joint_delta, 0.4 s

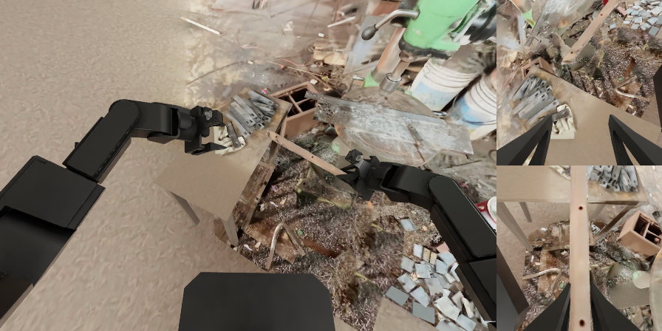R joints -6 30 11 -81 -5 45 23, 526 -239 183, 52 47 -71, 80 -56 22, 20. L joints 31 -28 -31 80 4 -60 -17, 581 104 286, 31 -69 -66, -93 -7 -36, 59. Torso joints 60. Base. Camera 220 23 749, 51 2 -86, 1 -100 -1

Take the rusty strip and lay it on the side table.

R443496556499542546485480 L555506449474454447563501 B500500500
